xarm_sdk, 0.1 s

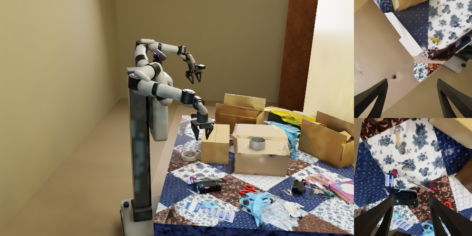R 150 -514 202, 0 0 -100, 100 8 0, 50. L 369 303 282, 18 -30 -94, -86 -51 -1, 70. Base. Camera -349 -1996 878, 23 91 -34, 97 -24 0
right.set_servo_cartesian([150.2, -514.3, 201.8, 179.9, 0.3, 94.9])
right.set_gripper_position(475)
left.set_servo_cartesian([369.0, 302.8, 282.1, -179.6, -20.4, -59.7])
left.set_gripper_position(660)
base.move(0.0, 0.0, 0.0)

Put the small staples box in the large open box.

right.set_servo_cartesian([115.5, -554.6, 195.5, 179.5, 0.4, 90.2])
right.set_gripper_position(492)
left.set_servo_cartesian([368.9, 302.8, 282.0, -179.7, -20.4, -59.6])
left.set_gripper_position(661)
